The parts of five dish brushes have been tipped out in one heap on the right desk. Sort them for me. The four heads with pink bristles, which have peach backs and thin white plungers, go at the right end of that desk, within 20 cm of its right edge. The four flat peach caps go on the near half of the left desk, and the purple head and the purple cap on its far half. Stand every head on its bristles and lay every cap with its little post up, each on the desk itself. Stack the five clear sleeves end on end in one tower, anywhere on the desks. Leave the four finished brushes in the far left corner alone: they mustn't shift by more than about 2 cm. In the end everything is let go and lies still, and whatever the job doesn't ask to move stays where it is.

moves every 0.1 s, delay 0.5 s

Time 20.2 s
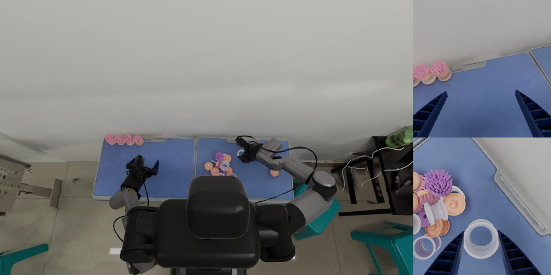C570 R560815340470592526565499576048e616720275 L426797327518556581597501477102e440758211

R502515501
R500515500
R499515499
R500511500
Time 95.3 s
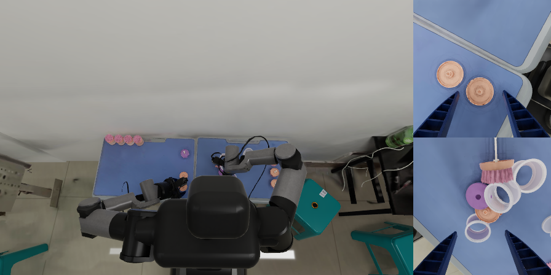C570 R541824311503600501551498586072e589713301 L471832294544587524548500412065e394732250

R505501496
R504501496499500501500
R502500497
R502500498
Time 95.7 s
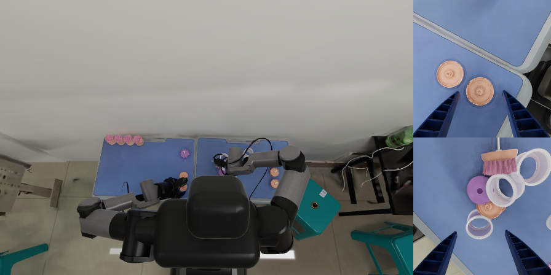C570 R544825309502600501551499586072e593714299 L470832294544587524548500412065e394732250

hold
hold
hold
hold
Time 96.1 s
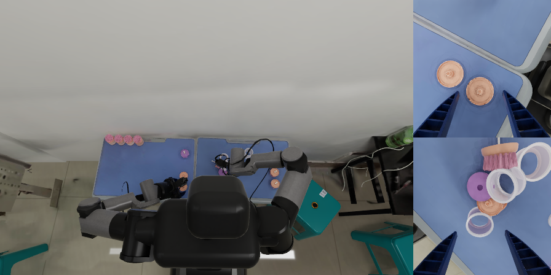C570 R545825308500600500552500586072e594714298 L470832294544587524548500412065e394732250

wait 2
R500511499
R500522498
R501523497
R501519499
R500514500
R500510500e499511495
R500505500500500500460e501508495
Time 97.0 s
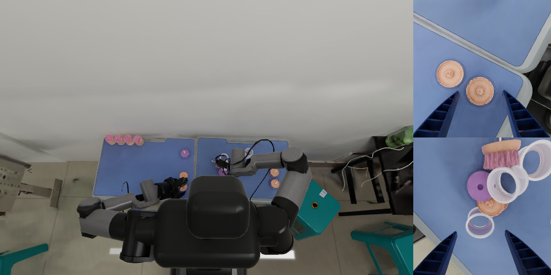C570 R545828308500600500552500586072e594715298 L470832294544587524548500412065e394732250

R500502500500501500460
R500500501501500500460
R500500501501500500460
R500500500500501500460
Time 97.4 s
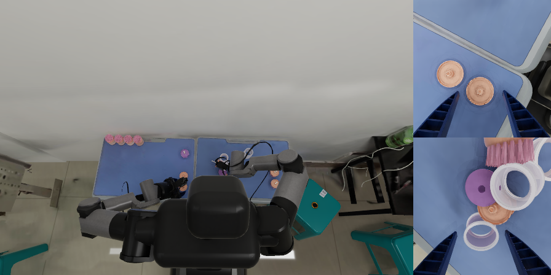C570 R546835307500600500551500586072e592720297 L470832294544587524548500412065e394732250

R500500500500501500460
R501497497
R501493494
R501489494
